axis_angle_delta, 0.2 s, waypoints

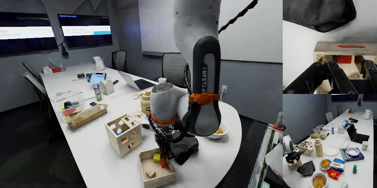R 342 187 50, -2 -2 -100, -89 45 1, 37. Camera 108 469 542, 71 -56 -42, -65 -76 -9

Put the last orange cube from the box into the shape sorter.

position: 0.1 0.4 -1.4; rotation: 0.83 -0.40 -0.39 1.7; gripper: 3.6
